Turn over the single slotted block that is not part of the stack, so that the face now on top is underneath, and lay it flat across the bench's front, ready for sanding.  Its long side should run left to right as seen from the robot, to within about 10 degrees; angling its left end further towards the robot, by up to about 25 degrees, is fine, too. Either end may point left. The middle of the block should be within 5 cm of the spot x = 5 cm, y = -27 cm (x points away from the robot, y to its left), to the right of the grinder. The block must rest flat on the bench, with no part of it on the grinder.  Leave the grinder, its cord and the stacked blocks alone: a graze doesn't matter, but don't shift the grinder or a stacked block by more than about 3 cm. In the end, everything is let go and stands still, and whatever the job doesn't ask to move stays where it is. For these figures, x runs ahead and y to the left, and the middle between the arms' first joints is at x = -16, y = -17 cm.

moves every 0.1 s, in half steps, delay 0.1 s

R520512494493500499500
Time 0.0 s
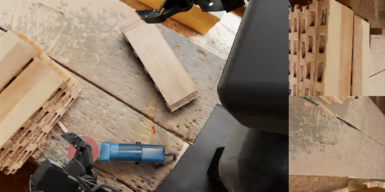C577 R493668356423557529535498594108e617653325 L438670252432558545556502583108e535658178

R541524487487500500500
R559534487481502499487e583446472
R569542484478502496487e584436471
R568542487479502495489
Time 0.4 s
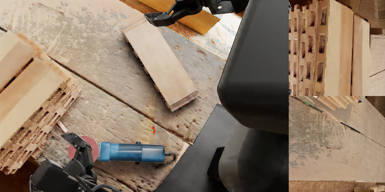C577 R502672353422559522534511593100e628646320 L438670252432558545556502583108e535658178

R568546487477504494485
R567544485475504495489
R566542488476504497492e557428475
R565544486474504498486e552424484
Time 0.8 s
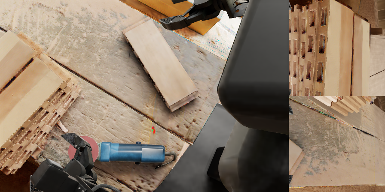C577 R513679349423562512536527590086e639634313 L438670252432558545556502583108e535658178

R569550482472500494489
R561542486475502495492
R557540488473504496486
R557544484470504498489e521458500
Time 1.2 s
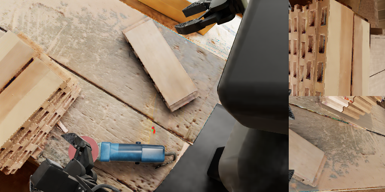C577 R525688344424565499536544582073e646624311 L438670252432558545556502583108e535658178

R544534493478502498491e517464511
R544538488475500495486
R544538481465502498489
R546546485462504497482
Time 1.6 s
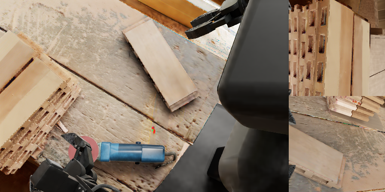C577 R533695341424563486537560571057e648619312 L438670252432558545556502583108e535658178

R539544484462502497487
R521526493478500498491
R514524493478502498486
R512524485470502500488
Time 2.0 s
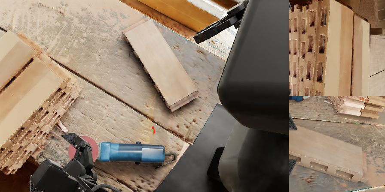C577 R539701338424560474539573556043e647620317 L438670252432558545556502583108e535658178

R511522492479500500491
R503518494481500499495
R502518490475502500500
R501518493477502499500
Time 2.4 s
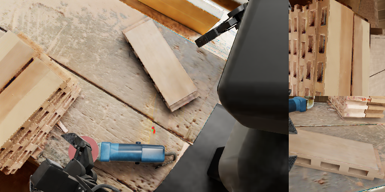C577 R540704336424556466539581544034e645622321 L438670252432558545556502583108e535658178

R500512496486500499500
R496510497488500499500
R495510496485500501500
R495512494484500499500
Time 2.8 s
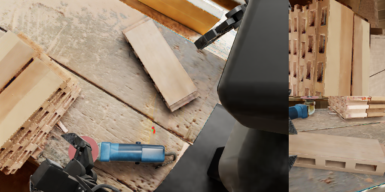C577 R540707335424551459540586532033e643625326 L438670252432558545556502583108e535658178

R493512495484500499500
R494510497487500500500
R496504497493500499500
hold
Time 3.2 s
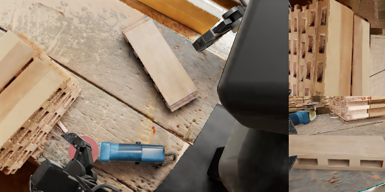C577 R539709334424547455540588524033e640628329 L438670252432558545556502583108e535658178

hold
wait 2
R483518493
R467536488
R452544482
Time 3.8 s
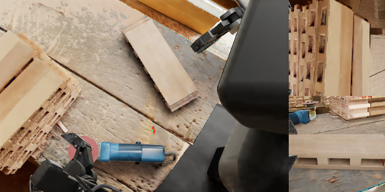C577 R536712332425548454541588524033e638631330 L438670252432558545556502583108e535658178

R447544481
R464526487
R472516490
R474518489
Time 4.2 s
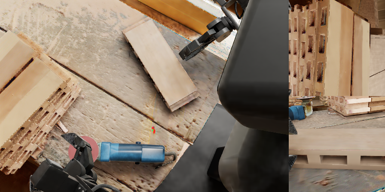C577 R529719329425548454541588525033e633638330 L438670252432558545556502583108e535658178

R475512486
R479504491
R485504492
R485502492
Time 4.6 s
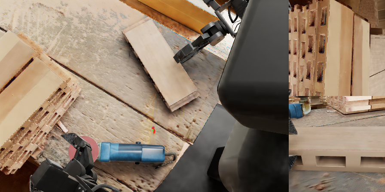C577 R525720327425547454541588524033e631640329 L438670252432558545556502583108e535658178

R487504493
R488504495
R488504495
R488506495
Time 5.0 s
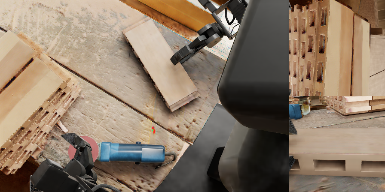C577 R522721326425547454540588524033e630642328 L438670252432558545556502583108e535658178

R493494495
R496482497
R496476497
R493474495
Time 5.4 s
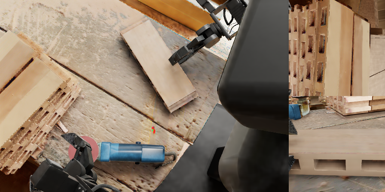C577 R521719325425548454541588525033e630642328 L438670252432558545556502583108e535658178

R493480495499502503468
R494482497499502503468
R488480495498502501477
R484480495500500500488
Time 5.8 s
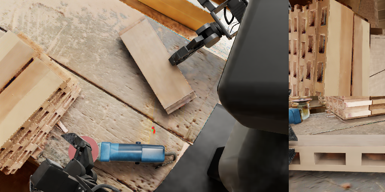C577 R520716324425548455541588524013e631641327 L438670252432558545556502583108e535658178

R477468490504500495488
R473460487509500491488
R479460491512500485490
R489468497515500476490
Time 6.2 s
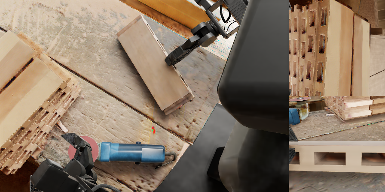C577 R517710322430557458549582529011e630642326 L438670252432558545556502583108e535658178

R493472499516500474490
R495476498517500473490
R496478497518500475490
R499478498518500475490
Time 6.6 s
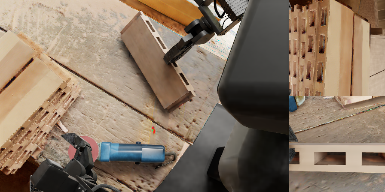C577 R517706322444576467566565538011e629643329 L438670252432558545556502583108e535658178

R496476497517498473490
R494474492516496474490
R488462486516488478490
R484452482515482481490
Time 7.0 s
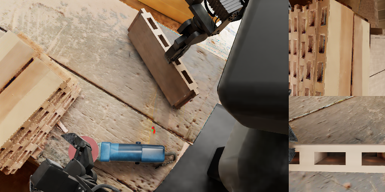C577 R518703322464590476577544547010e622645336 L438670252432558545556502583108e535658178

R479454482515476485491
R481464481514472488491e429494587
R485478488506484495491e458486565
R493490499504494500491
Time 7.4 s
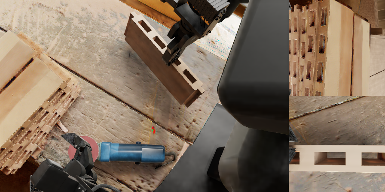C577 R516696319476595479572532561010e612646347 L438670252432558545556502583108e535658178

R497496499
R497496499
R496496500
R497496499
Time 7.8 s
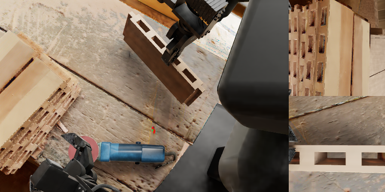C577 R516696319477595480572531562010e610646349 L438670252432558545556502583108e535658178

R497496499
hold
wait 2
R498498496504490495491
R498496492509482491491
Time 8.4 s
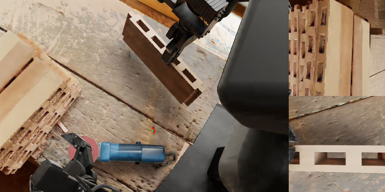C577 R516696319477595480572530563010e609645351 L438670252432558545556502583108e535658178

R498496488511472490491e435464582
R501498488514466488491e420444597
R503500494519464488491
R503500492517464489491
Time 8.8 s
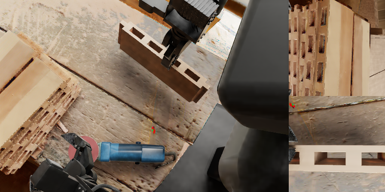C577 R516695316490598485557518580010e595638365 L438670252432558545556502583108e535658178

R503502492516462492491
R501502497517462493491
R502500499515462494491
R504500500516462496491
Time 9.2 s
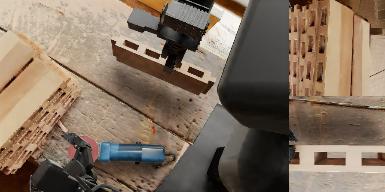C577 R517695313497600492537508592010e581631373 L438670252432558545556502583108e535658178

R503502501514462497491
R504502498512462498491
R503502501512462498491
R504504503511462499491e449472506
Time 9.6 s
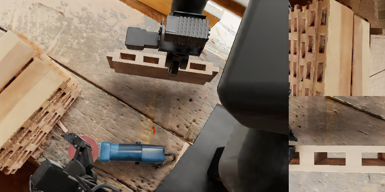C577 R519696313500600502507498600010e567624376 L438670252432558545556502583108e535658178

R505504504512462501491
R504504507512462501491
R505504504510462502491
R503504505511462503491
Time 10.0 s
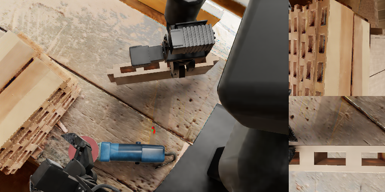C577 R520696313498600508480492598010e559621376 L438670252432558545556502583108e535658178

R503504505511462503491e462474500
R502504504509460504491e461472498
R502504508509460504491
R504506507512462505491
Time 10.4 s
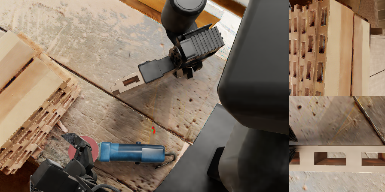C577 R521697314492599513454485587010e553617375 L438670252432558545556502583108e535658178

R505506504512462505491
R505506504510462506491e468474494
R502508508509462509491e470468498
R499506512513462511491
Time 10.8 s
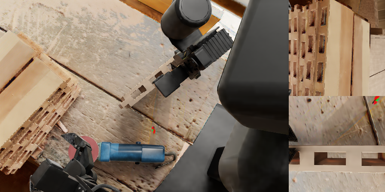C577 R521699314483597516433477570010e548615374 L438670252432558545556502583108e535658178

R503510510512464510491
R505512506509462509491
R505514506508462511491e492486502
R505516506507464512491e492482502
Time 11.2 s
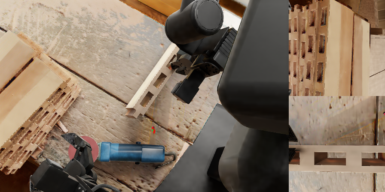C577 R521701316471594516419466548010e547614374 L438670252432558545556502583108e535658178

R504514512508466516491
R504516512509466518491
R514524506508472520491
R517526502510478527491e518530495
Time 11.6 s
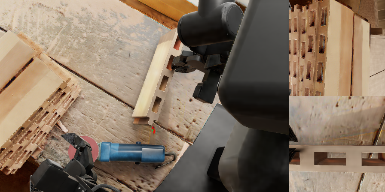C577 R520704317453587513417451525010e549615374 L438670252432558545556502583108e535658178

R521532500509484529491e519542490
R521536498510486531491
R525536500509494534491
R529538496509498534491
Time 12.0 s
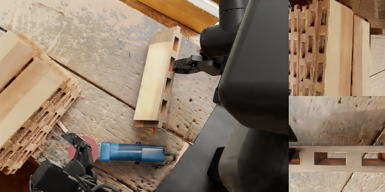C577 R521709317431571513431430515010e557625372 L438670252432558545556502583108e535658178

R531538495509498534491e603578477
R537538497508502532491
R531526499504502516491
R524522499504500516491
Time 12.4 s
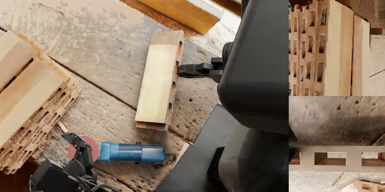C577 R526715316417554516447416511010e571637368 L438670252432558545556502583108e535658178

R513520500504500525491e553532476
R520524499505502522491
R515514499504502512491
R508510498503500510491
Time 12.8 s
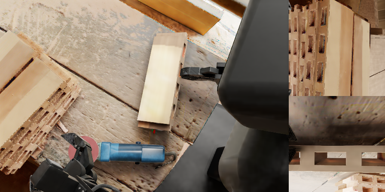C577 R528718317411541517459409508010e580642364 L438670252432558545556502583108e535658178

R504510498503500514491e535514484
R506512499503500514491e539516479
R512512501503500514491
R509512500503500514491
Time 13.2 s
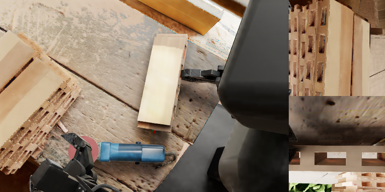C577 R528720316407532518468405507010e584645361 L438670252432558545556502583108e535658178

R504510498504500512491
R501504497501500506491e524506490
Re520500496
R505500502
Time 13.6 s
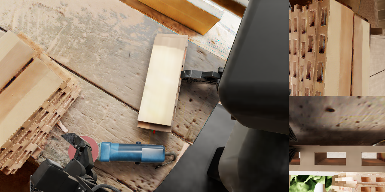C577 R528722316406528518473404506010e587647359 L438670252432558545556502583108e535658178

R504500500
R504500500
hold
hold
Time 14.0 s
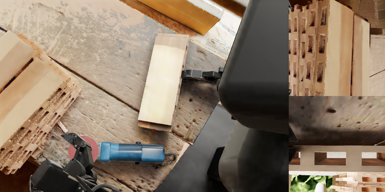C577 R529722316406527518473404506010e588647358 L438670252432558545556502583108e535658178

R504502498503498501514
R506506499503498501505
R508506498
R508504498e530498493
R512502496e541498492
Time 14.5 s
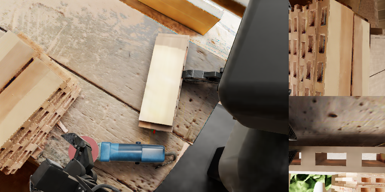C577 R529722316405526517474404505015e589647358 L438670252432558545556502583108e535658178

R523504501
R536496499
R544490497
R548468493501500497540e556478502
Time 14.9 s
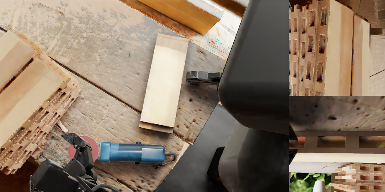C577 R535721315405526518475403505015e597645357 L438670252432558545556502583108e535658178

R549446490501500497540e565468507
R548424497500502496540
R538406496500502496540
R521442498498502496540
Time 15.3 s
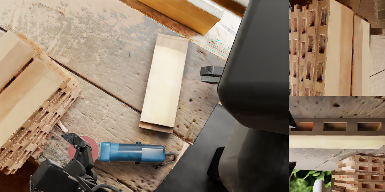C577 R543705313405526518475403504065e605640359 L438670252432558545556502583108e535658178

R511488499498500496540e519486501
R503504501501500497529e512494498
R505504502501502497516
R504504503502500499507
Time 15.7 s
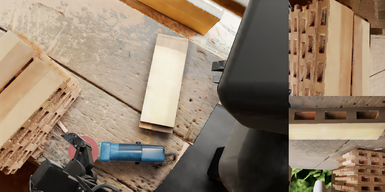C577 R544702313405527518474404505107e608637360 L438670252432558545556502583108e535658178

R501504502
hold
hold
hold
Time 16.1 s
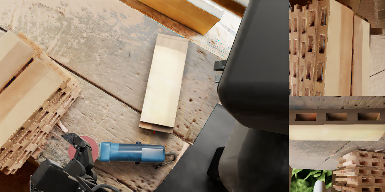C577 R544703313405527518474404504108e608637360 L438670252432558545556502583108e535658178

hold
hold
hold
hold
